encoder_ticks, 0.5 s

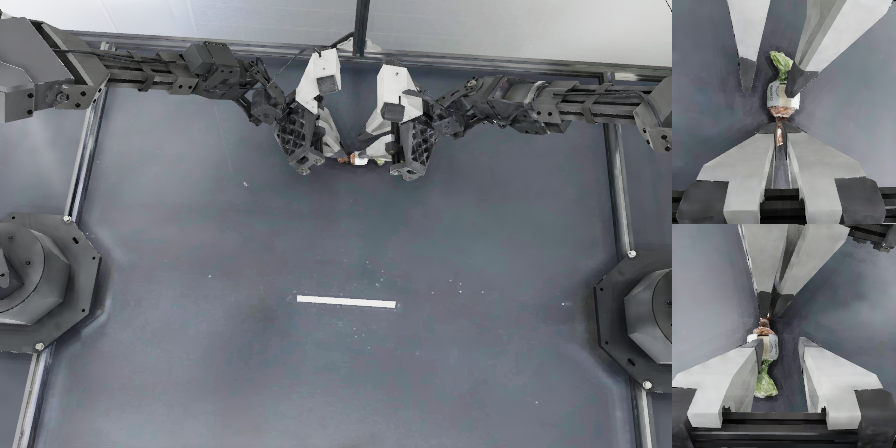R joints -43 28 19 -102 -30 69, 253 -17 28, -4 71 -70, 100 5 0, 26. L joints 43 30 16 105 -37 -89, 240 26 17, -18 -71 -68, -94 -8 33, 3. Camera -160 16 858, 32 1 -95, 6 -100 1
1559,2368,2263,891,1709,2830,26,2542,2394,2231,3246,1623,1039,3

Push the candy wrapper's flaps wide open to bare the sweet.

1560,2375,2263,898,1710,2813,48,2541,2395,2231,3246,1622,1039,0
